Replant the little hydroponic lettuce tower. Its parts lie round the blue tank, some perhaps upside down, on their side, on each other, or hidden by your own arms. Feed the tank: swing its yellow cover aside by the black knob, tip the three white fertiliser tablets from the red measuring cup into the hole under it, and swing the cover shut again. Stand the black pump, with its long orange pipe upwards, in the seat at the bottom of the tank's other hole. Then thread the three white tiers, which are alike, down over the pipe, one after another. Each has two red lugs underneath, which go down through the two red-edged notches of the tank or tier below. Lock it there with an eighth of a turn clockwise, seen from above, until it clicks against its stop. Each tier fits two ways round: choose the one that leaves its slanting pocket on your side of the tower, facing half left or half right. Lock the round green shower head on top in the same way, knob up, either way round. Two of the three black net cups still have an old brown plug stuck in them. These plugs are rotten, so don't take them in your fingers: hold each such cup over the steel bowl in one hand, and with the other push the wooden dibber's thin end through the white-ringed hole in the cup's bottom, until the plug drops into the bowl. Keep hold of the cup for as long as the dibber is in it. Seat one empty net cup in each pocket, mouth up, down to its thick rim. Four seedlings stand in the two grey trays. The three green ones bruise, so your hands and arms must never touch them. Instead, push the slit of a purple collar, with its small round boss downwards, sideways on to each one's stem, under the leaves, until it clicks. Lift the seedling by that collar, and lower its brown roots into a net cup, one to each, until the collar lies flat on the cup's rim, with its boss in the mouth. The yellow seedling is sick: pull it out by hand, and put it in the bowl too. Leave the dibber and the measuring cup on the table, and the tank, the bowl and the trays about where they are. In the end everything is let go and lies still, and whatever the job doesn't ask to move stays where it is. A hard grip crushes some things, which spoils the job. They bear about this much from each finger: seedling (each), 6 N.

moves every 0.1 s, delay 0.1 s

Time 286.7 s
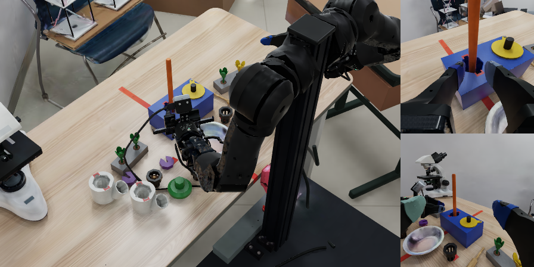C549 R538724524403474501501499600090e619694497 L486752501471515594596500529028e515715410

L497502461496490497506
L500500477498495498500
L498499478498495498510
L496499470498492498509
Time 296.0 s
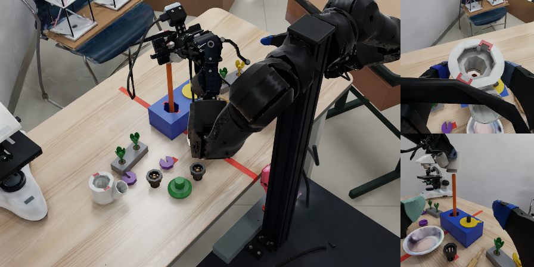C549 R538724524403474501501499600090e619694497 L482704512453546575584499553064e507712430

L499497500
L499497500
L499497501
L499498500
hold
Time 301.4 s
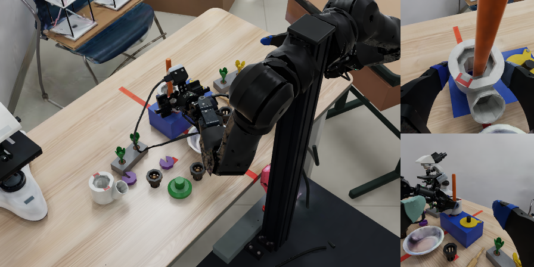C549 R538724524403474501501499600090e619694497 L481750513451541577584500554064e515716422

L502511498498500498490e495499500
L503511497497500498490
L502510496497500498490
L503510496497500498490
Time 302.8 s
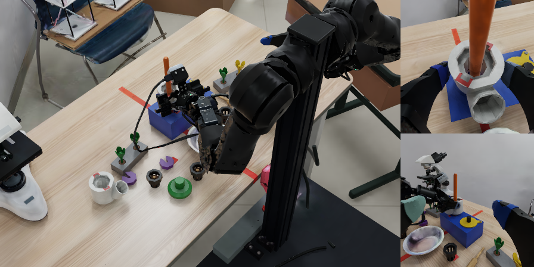C549 R538724524403474501501499600090e619694497 L481750514451540578585500553064e514715423

L499491498
L500492500
L500492503
L500492503
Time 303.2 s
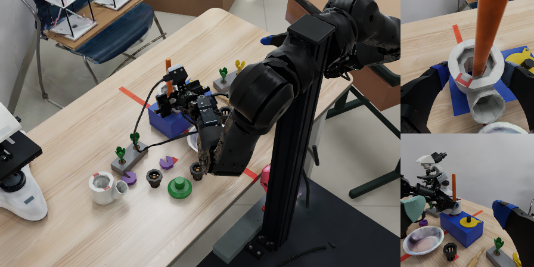C549 R538724524403474501501499600090e619694497 L481750513452543577585500553064e514715421

L500492503
L500492503
L499494503
L499496502
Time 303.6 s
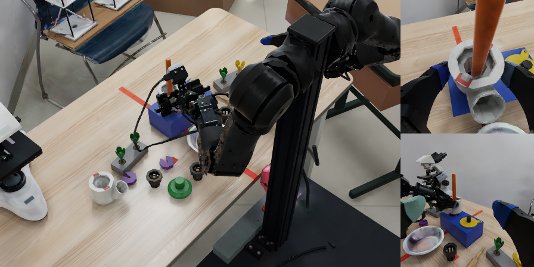C549 R538724524403474501501499600090e619694497 L481749513452542577585499553064e514715421

L499498501
L499498501
hold
hold
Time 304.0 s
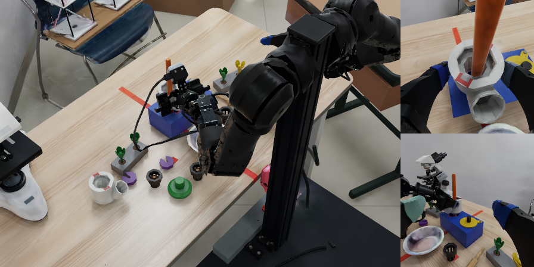C549 R538724524403474501501499600090e619694497 L481748513452541577585499553064e514715421

L502500499498500500490
L505501497496500498490
L504501498497500498490
L502501499
L501502499
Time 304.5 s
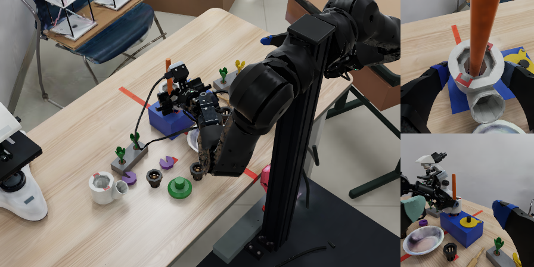C549 R538724524403474501501499600090e619694497 L482748513452544576585500553064e514715421

L501502499
L501502499
L501502499
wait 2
L501503500
L502505500
L501507500
L501507500
L501506500
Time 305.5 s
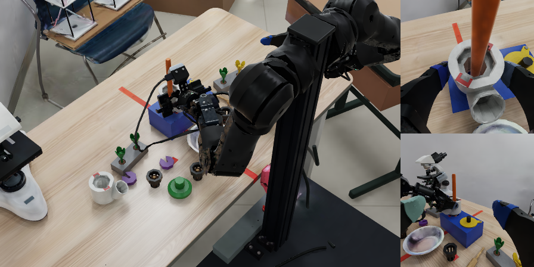C549 R538724524403474501501499600090e619694497 L482750512452544575584501554064e514715421

L501506500
L501506500
L500507500
L499507500
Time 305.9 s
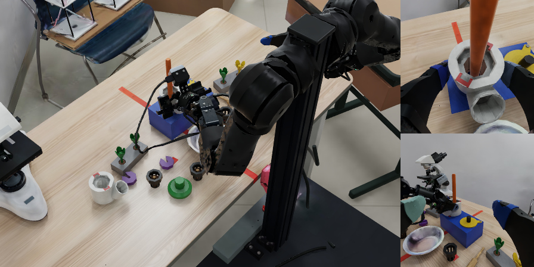C549 R538724524403474501501499600090e619694497 L482751512452544576585501553064e514715422

L500506500
L500504500
L500502500
L500502500
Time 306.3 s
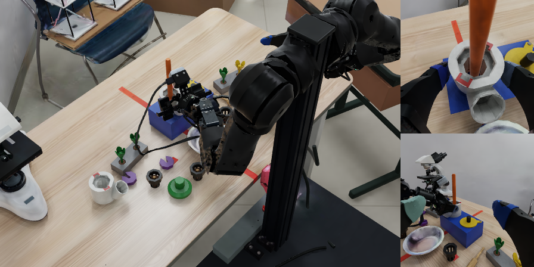C549 R538724524403474501501499600090e619694497 L482753512452544576585501553064e515716422

L500502500
L500502500
L500502500
L500502499
hold
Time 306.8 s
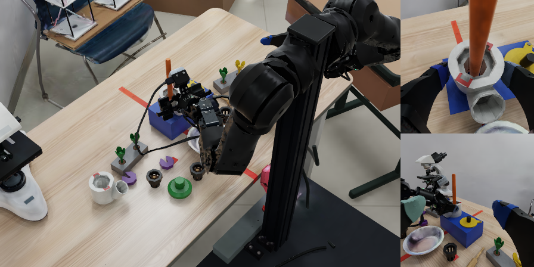C549 R538724524403474501501499600090e619694497 L482753513452544576585501553064e514715422

L501501499500508499490
L502501499500516499490
L501500499500519500490
L500500498499519501490
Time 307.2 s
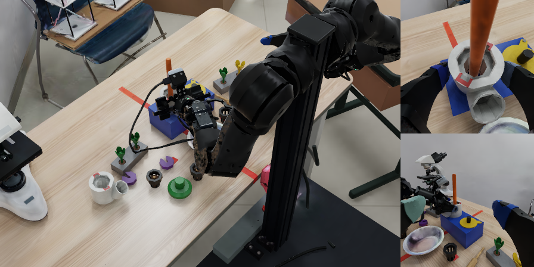C549 R538724524403474501501499600090e619694497 L482753513464544582591499541064e511714420

L500500499500519501490
L499500499500519501490
L499500499500519501490
L499501499499519500490
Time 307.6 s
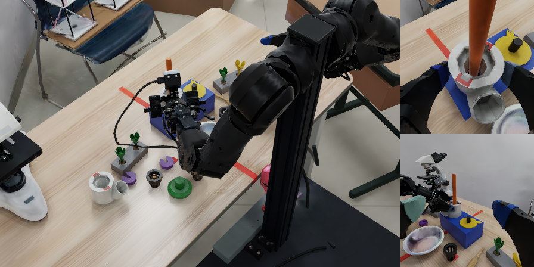C549 R538724524403474501501499600090e619694497 L483753512487544589599499514064e504711419

L499501499499519500490
L499501499499519501490
L500500500500519501490
L500500500500519501490
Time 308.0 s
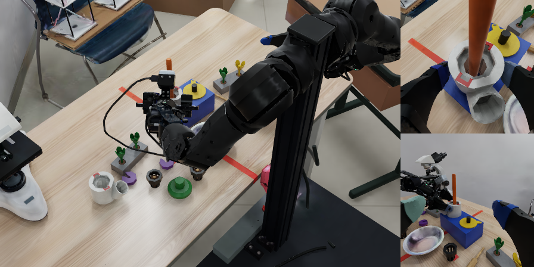C549 R538724524403474501501499600090e619694497 L483753512512544589599499487064e497707423

L498501500499510501490
L498501500
hold
hold
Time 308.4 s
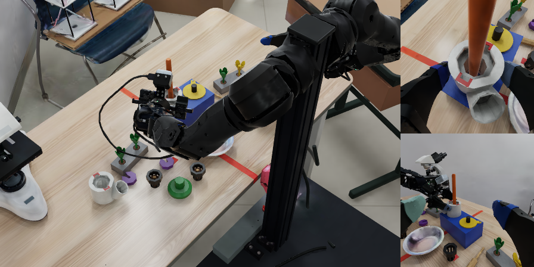C549 R538724524403474501501499600090e619694497 L483753511523544587597499475064e494704427

L500500500500500500514
L500500500500500500513
L500500501500500500511
hold
